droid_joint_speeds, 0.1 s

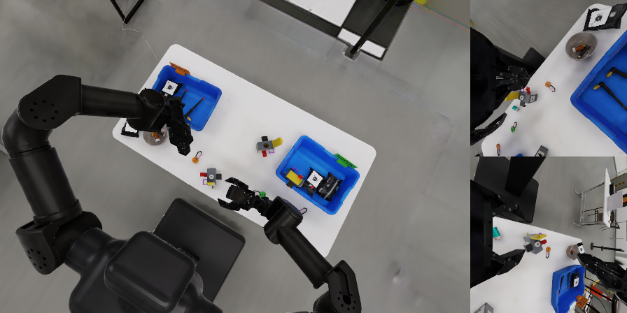R joints 107 -123 -75 -119 -39 16 29, 294 -16 120, -11 69 -71, 99 17 1, 77. L joints -129 38 -152 -107 -147 12 54, 345 198 187, -30 -11 -95, 66 -74 -12, 0. Camera 292 -82 1152, 15 9 -98, 52 -85 0

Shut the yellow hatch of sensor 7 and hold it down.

[0.27, 0.33, 0.07, -0.60, -0.15, 0.23, -0.93, 0.65, -0.08, 0.06, -0.05, -0.23, 0.44, -0.61, -0.19, 1.00]
